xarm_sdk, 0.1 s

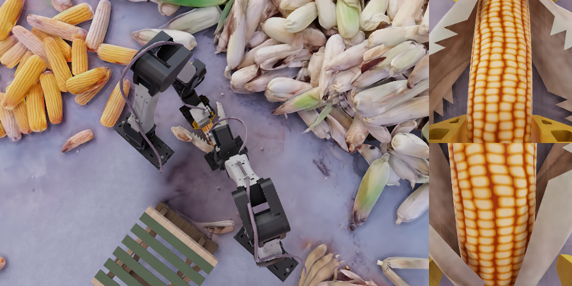R 155 46 35, 5 19 -98, 95 -30 -1, 85. L 190 171 31, -19 -71 -67, -97 25 1, 41. Camera 78 4 1186, 7 8 -99, 66 -75 -1
right.set_servo_cartesian([155.5, 46.0, 35.1, -179.5, -11.6, 72.6])
right.set_gripper_position(768)
left.set_servo_cartesian([189.5, 170.7, 30.6, 178.8, -47.6, -103.3])
left.set_gripper_position(374)

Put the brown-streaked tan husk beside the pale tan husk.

right.set_servo_cartesian([155.9, 46.0, 35.1, -179.6, -11.6, 72.6])
right.set_gripper_position(728)
left.set_servo_cartesian([189.4, 170.8, 30.6, 178.7, -47.6, -103.3])
left.set_gripper_position(287)
